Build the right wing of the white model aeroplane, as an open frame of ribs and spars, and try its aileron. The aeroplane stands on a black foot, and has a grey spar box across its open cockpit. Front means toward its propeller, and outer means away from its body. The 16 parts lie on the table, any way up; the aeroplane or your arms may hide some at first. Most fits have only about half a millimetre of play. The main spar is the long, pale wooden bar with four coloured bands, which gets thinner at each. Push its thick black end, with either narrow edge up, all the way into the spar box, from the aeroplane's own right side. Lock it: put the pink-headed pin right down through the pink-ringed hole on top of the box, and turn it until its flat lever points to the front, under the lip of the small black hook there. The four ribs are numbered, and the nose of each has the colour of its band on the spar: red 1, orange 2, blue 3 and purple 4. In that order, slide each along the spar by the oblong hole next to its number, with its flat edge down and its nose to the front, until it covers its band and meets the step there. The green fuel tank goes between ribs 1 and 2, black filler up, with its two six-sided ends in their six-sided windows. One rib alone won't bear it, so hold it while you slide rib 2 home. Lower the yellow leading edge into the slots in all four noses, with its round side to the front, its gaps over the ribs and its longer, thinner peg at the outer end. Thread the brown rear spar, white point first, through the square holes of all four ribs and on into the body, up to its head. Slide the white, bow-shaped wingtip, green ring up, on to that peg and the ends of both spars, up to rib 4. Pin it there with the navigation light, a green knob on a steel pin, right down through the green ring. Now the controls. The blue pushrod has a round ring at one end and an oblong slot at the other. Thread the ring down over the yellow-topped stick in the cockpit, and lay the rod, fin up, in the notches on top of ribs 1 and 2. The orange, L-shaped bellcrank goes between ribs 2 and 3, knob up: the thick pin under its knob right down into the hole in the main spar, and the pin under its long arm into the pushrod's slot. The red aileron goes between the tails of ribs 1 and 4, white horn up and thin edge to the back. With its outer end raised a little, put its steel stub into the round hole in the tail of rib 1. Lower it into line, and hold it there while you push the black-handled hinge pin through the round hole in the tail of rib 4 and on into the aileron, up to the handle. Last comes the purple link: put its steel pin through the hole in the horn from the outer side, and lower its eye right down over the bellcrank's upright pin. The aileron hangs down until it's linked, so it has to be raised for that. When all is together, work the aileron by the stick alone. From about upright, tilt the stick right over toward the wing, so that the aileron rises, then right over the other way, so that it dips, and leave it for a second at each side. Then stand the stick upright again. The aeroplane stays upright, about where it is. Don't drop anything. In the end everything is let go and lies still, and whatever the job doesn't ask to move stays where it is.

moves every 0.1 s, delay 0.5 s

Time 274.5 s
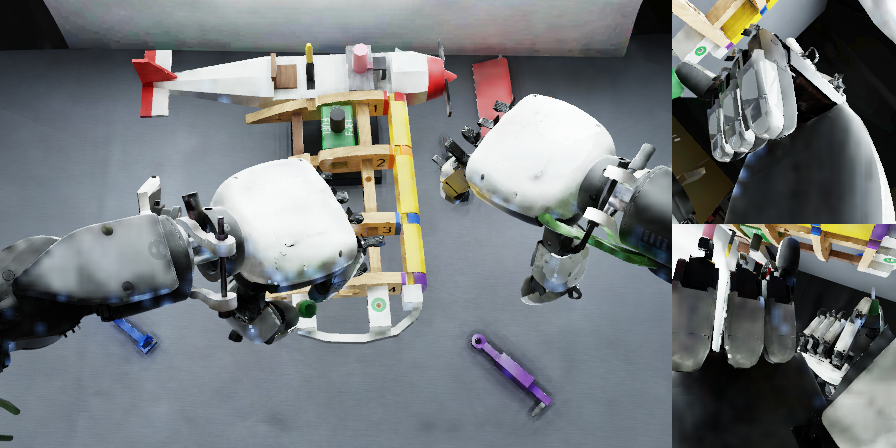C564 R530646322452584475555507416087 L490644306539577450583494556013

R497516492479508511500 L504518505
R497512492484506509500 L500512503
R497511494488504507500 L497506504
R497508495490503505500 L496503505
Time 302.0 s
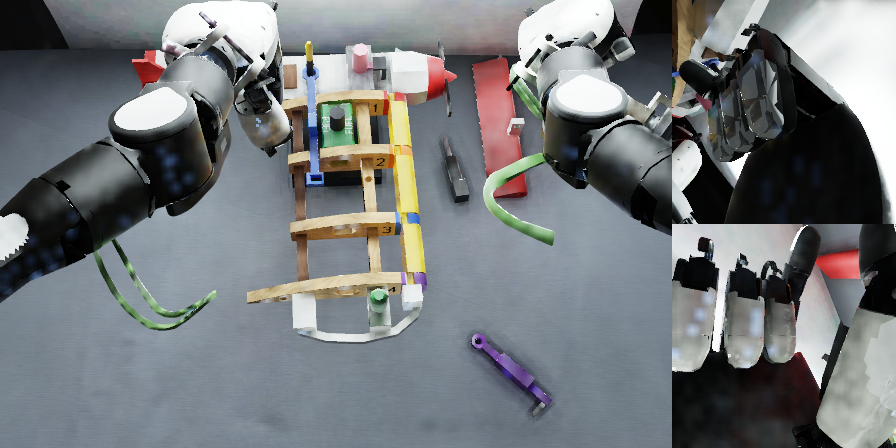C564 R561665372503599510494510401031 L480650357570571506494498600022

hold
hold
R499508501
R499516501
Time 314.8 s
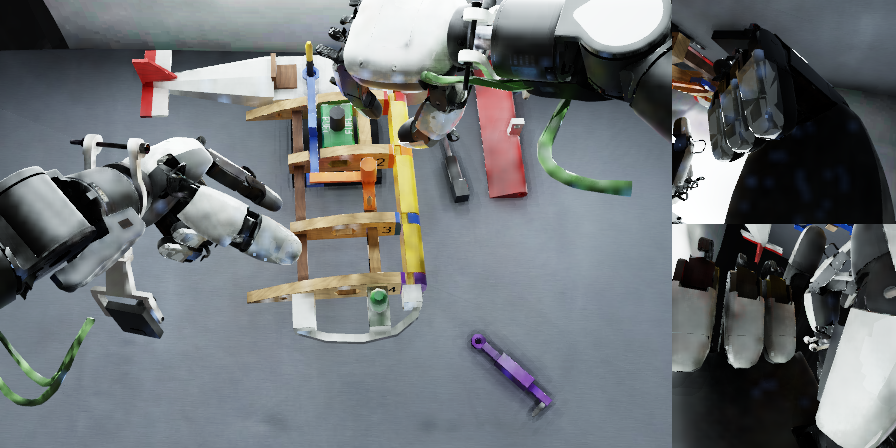C564 R508643351467588467581509443021 L480652326598516512480560577088

R529527517494526491500
R514522510494520495500
R506518507495515497500
R503513505496510497500
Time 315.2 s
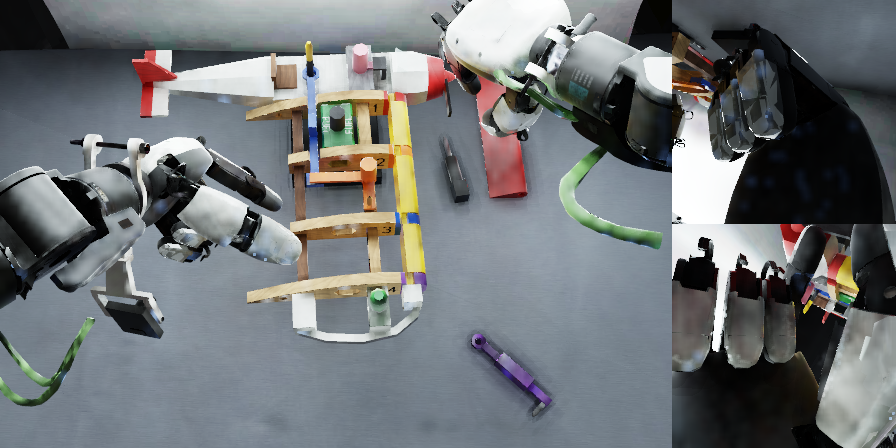C564 R535655365461592495541512410021 L480652326598516512480560577088

R501510503497508498500
R499506501499504499500
R498503500
R499501500
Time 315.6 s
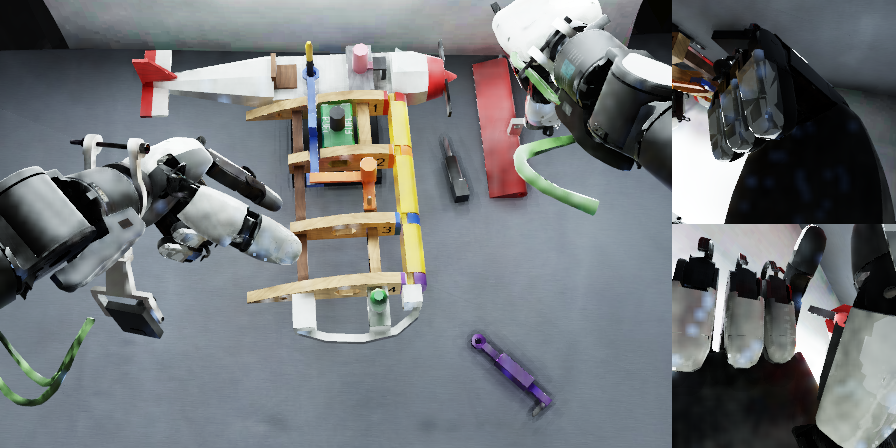C564 R548664372472596501510504401021 L480652326598516512480560577088

R500500500
hold
hold
hold
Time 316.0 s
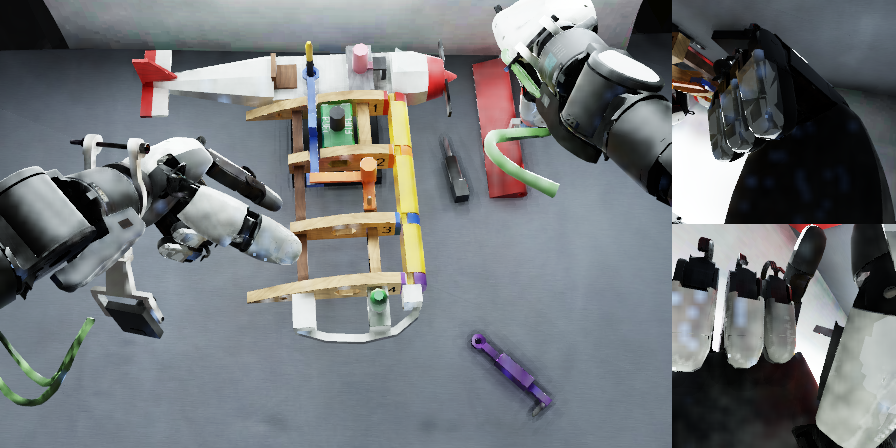C564 R549667373475597500502501400021 L480652326598516512480560577088

R498508500
R497516500
R497522499
R495522499
R495518499
R495514500
R497510500
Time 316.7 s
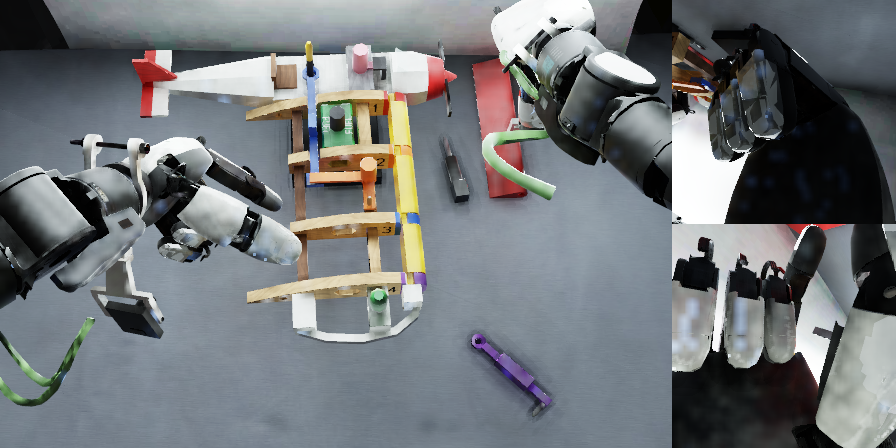C564 R549668373474597500501501400021 L480652326598516512480560577088

R497508500
R498505499
R499502499
hold
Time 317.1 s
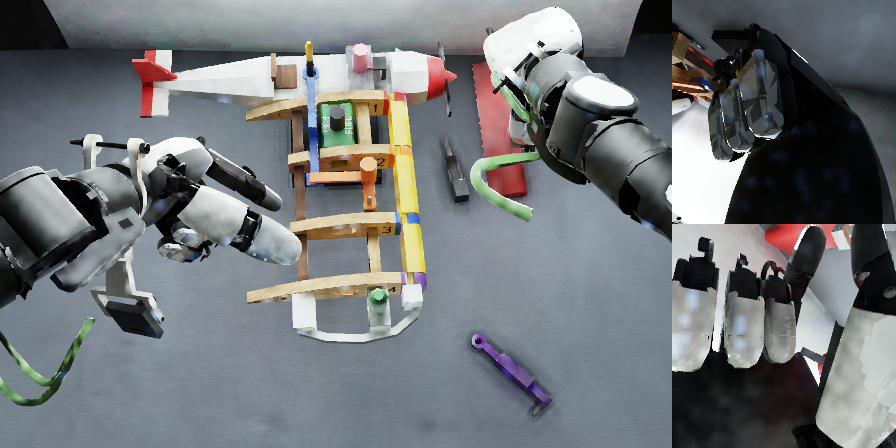C564 R548676373475597500501500400021 L480652326598516512480560577088

hold
R500500500500500500480
R500500500500500500480
R500500500500500500490
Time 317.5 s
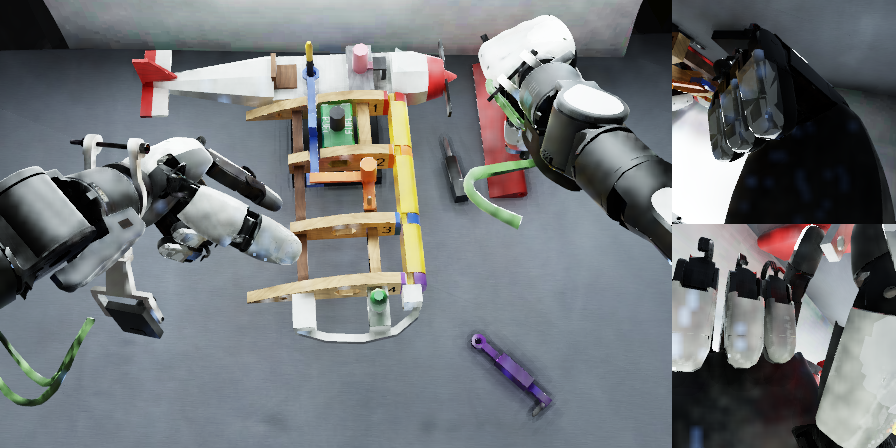C564 R548678373475597500501500400021 L480652326598516512480560577088

hold
hold
hold
R501488500 L487499503501498501500
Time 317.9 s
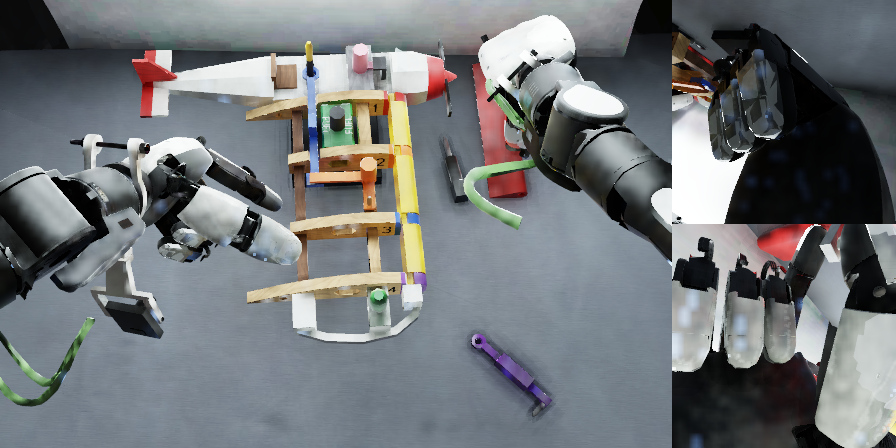C564 R548678373475597500501500400009 L480652326598516512480560577088

R501475500 L475497507502496502500
R499466501500500502498 L458496510503493503500
R501463502501501503498 L447495511504491504500
R494457493502499509498 L434493513505489506500
R486451484502496514498 L426491515506488507500
R480444478503496517498 L423490516506488508500
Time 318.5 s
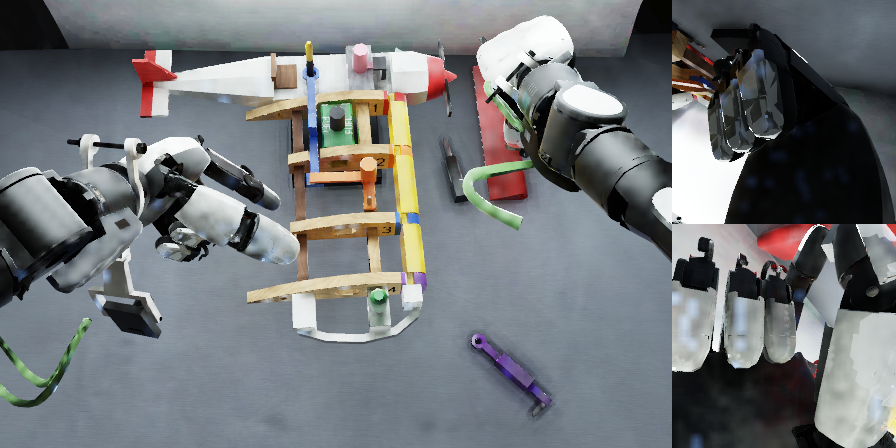C564 R547677372476597499502500400006 L479651327598516513480560578088

R478440475504499519498 L423491515506488508500
R474443474503500517498 L432491513505490508500
R469446473503500516498 L441492511504492508500
R462456472502501514498 L456493509504493505500
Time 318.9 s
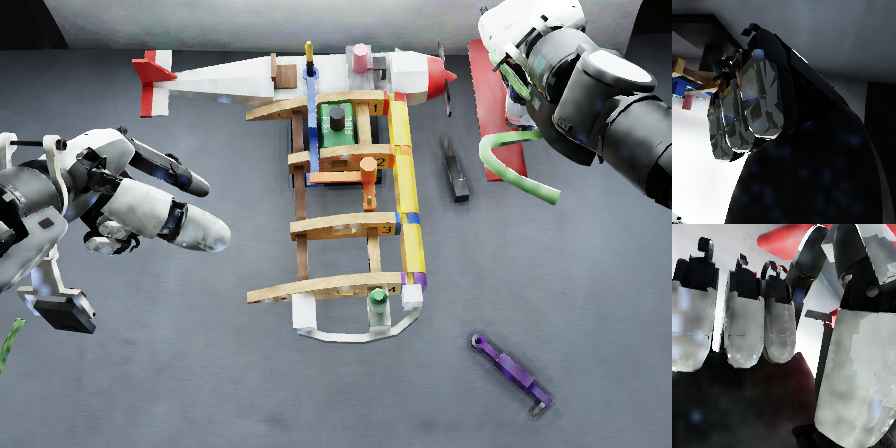C564 R544665371471596499503500400006 L464650329596520522471556578088

R459464471501501511498 L466495507503495504500
R454474471499501508498 L475497504502497504500
R450480471499501506498 L481497504501497503500
R442489469499501501498 L488498502
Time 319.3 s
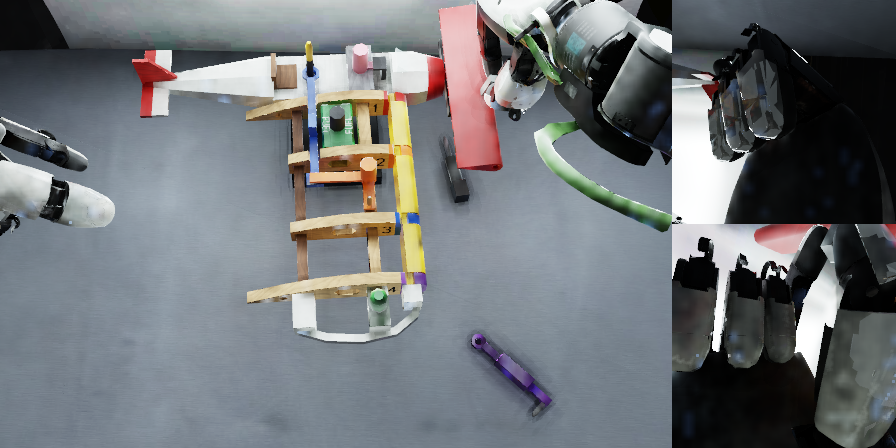C564 R531641361446584502505505400006 L434647335588529537453545576088

R434495465499500498498 L494499502
R432503464499499495498 L498500501
R435509465500498493498
R439518467500497490498
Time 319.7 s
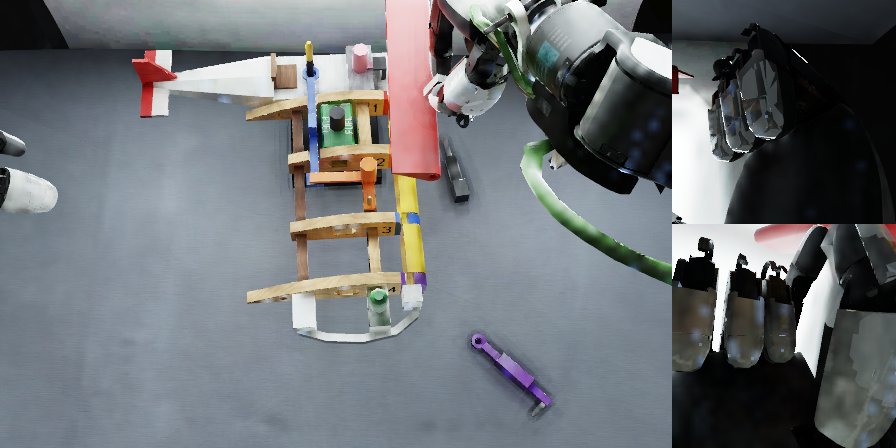C564 R516629350434575504500506400006 L422646337584531544446540574088

R442526467499496489498
R444536466498497487498
R446542466498498486498
R448550465498499486498
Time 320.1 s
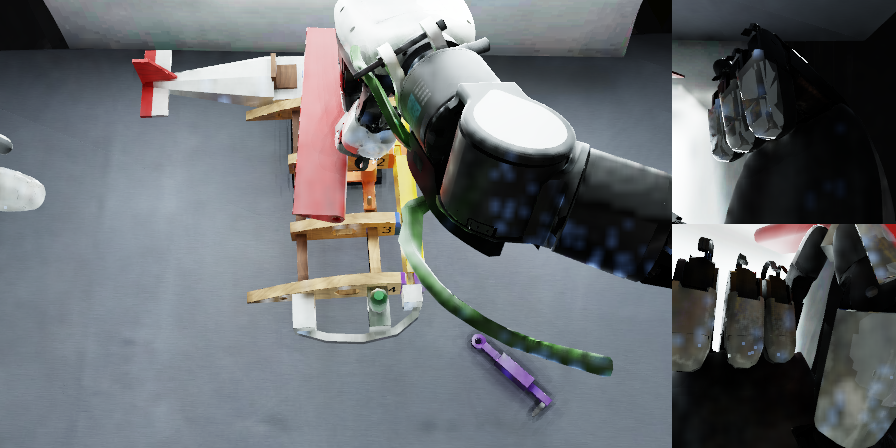C564 R495628339436577505497504400006 L420645337583533545445539574088

R450554464497499486498
R456553467497502486498
R460550469498505487499
R469540475499504491499
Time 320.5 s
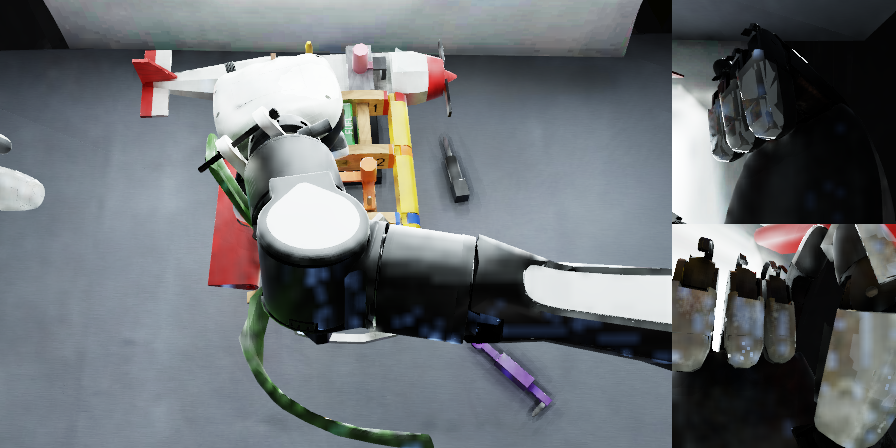C564 R477639328450586504499503400006 L420645337583533545445539574088

R475531479499502495499
R483527488
R490526496
R495522499
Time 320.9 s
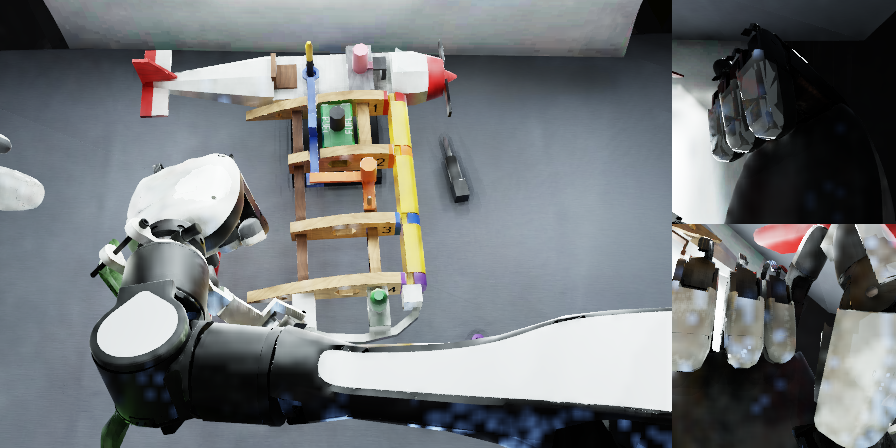C564 R464660318468595502495500400006 L420645338583533545445539574088

R497517499
R497508499
R497503498
R498502498
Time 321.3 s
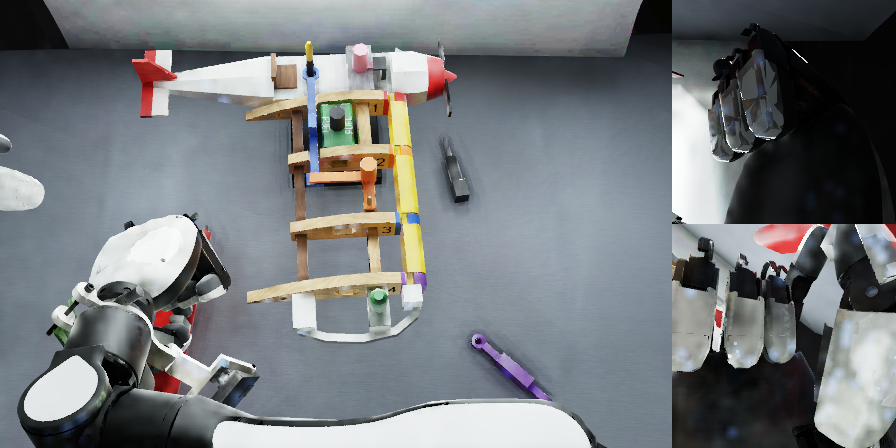C564 R457673312474597501492499400006 L420645338583533545445539574088

R499503498
R499502498
R499502498
R500502498
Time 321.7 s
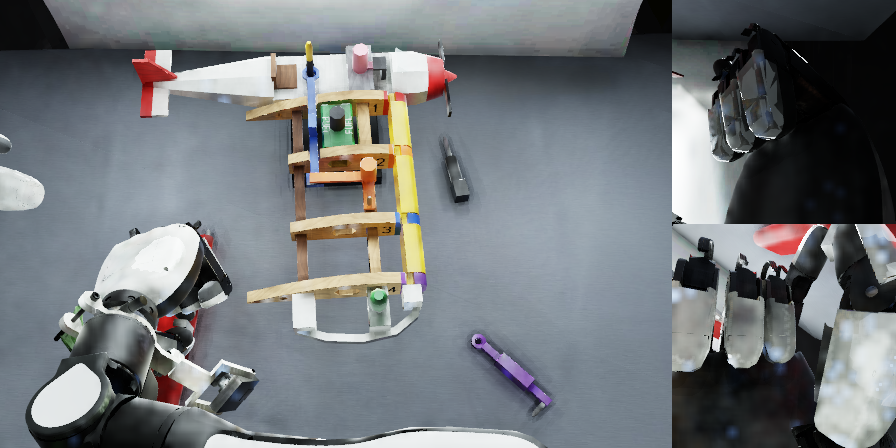C564 R456678313475597503491500400006 L420645338583533545445539574088

R500502498
R500501499
hold
R501501500500501500521
R501501499500501499521
R500501499500500499513
R500497502501500500509
R500496503501500500507
R501497503501501500506
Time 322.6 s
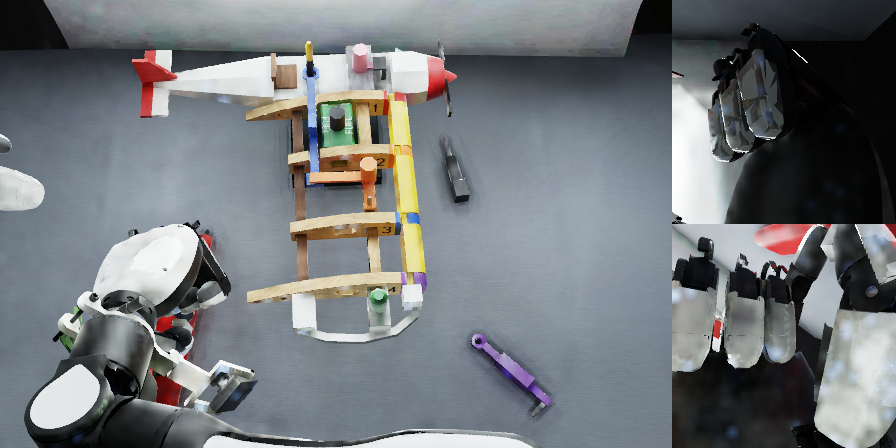C564 R456678313475597503491501400006 L420645338583533545445539574088

R501498502501501500505
R500498501501500500505
hold
hold
